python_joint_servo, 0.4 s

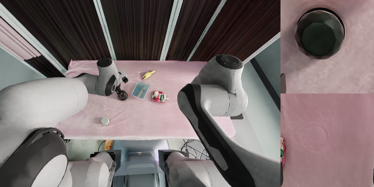R joints 0 -41 -1 -154 -1 112 44, 322 -252 309, -2 0 -100, -100 -2 2, 85. L joints 2 1 -14 -142 0 144 -7, 463 157 148, 0 -1 -100, -76 -66 1, 85. Camera 119 -5 877, 42 0 -91, 0 -100 0
right.servo_j([0.005, -0.718, -0.011, -2.693, -0.011, 1.951, 0.773])
right.gripper.move(0.085)
left.servo_j([0.035, 0.025, -0.236, -2.480, -0.001, 2.505, -0.124])
left.gripper.move(0.085)

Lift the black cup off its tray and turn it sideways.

left.servo_j([0.027, 0.135, -0.235, -2.412, 0.057, 2.540, -0.262])
